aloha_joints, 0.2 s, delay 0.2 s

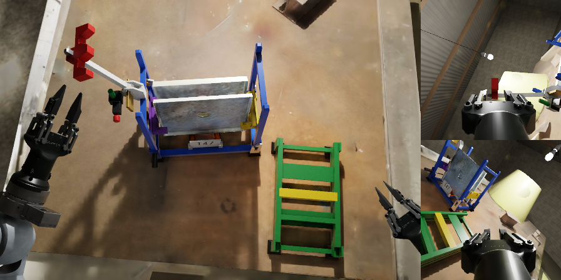R joints -96 -30 -12 120 21 39 49, 387 -330 221, 83 48 -28, 54 -57 62, 21. L joints -67 47 106 -128 6 -13 5, 462 350 454, 92 -31 22, 7 -43 -90, 41. Camera 156 56 1149, 32 3 -95, 8 -100 0
[-1.168, 0.823, 1.847, -2.237, 0.108, -0.233, 0.081, 0.40, -1.668, -0.518, -0.214, 2.090, 0.365, 0.683, 0.849, 0.21]

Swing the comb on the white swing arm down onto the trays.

[-1.237, 0.751, 1.913, -2.210, 0.107, -0.174, 0.059, 0.41, -1.668, -0.518, -0.214, 2.090, 0.365, 0.683, 0.849, 0.21]
